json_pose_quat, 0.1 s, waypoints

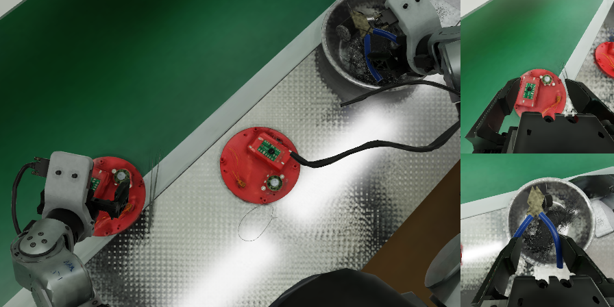R 243 -421 71, 54 -15 -82, -26 -97 1, 56. L 390 33 62, 41 -63 -65, -83 -55 1, 74. Camera 126 24 729, 23 -22 -95, -68 -73 0
{"right": {"position": [0.243, -0.421, 0.071], "rotation": [0.042, 0.947, -0.122, 0.293], "gripper": 0.056}, "left": {"position": [0.390, 0.033, 0.062], "rotation": [0.201, 0.802, -0.427, 0.365], "gripper": 0.074}}

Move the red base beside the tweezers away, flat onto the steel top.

{"right": {"position": [0.242, -0.432, 0.069], "rotation": [0.057, 0.944, -0.152, 0.288], "gripper": 0.015}, "left": {"position": [0.398, 0.044, 0.059], "rotation": [0.189, 0.812, -0.418, 0.360], "gripper": 0.075}}
